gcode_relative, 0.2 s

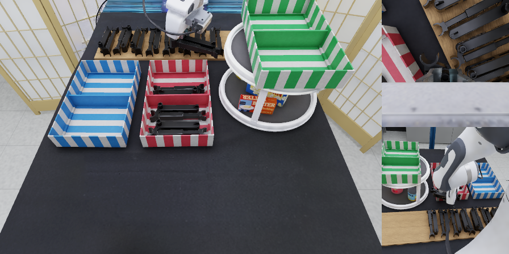R 418 10 121, -6 -16 -99, -92 38 0, 15. Camera 1133 71 566, -59 -3 -81, -5 100 0

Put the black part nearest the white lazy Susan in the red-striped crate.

G91 G1 X45.8 Y-26.8 Z-0.2 A0.0 B0.1 C16.5 S0.0
